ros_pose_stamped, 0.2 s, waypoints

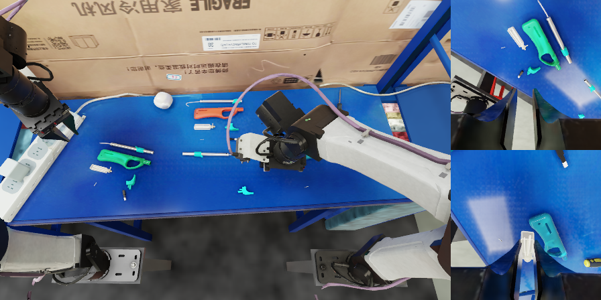R 245 -153 72, 15 11 -98, 99 -6 15, 13. L 269 357 189, 14 12 -98, 70 -71 1, 19. Camera 0 -5 702, 41 2 -91, 1 -100 -1
right_pose: {position: {x: 0.2448, y: -0.1534, z: 0.0720}, orientation: {x: 0.721, y: 0.686, z: 0.093, w: 0.014}}
right_gripper: {position: 0.0125}
left_pose: {position: {x: 0.2695, y: 0.3573, z: 0.1887}, orientation: {x: -0.920, y: -0.380, z: -0.086, w: 0.028}}
left_gripper: {position: 0.0187}

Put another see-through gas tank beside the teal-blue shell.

right_pose: {position: {x: 0.2480, y: -0.1739, z: 0.0778}, orientation: {x: 0.625, y: 0.771, z: 0.114, w: 0.039}}
right_gripper: {position: 0.0000}
left_pose: {position: {x: 0.2695, y: 0.3573, z: 0.1888}, orientation: {x: -0.920, y: -0.380, z: -0.086, w: 0.028}}
left_gripper: {position: 0.0177}
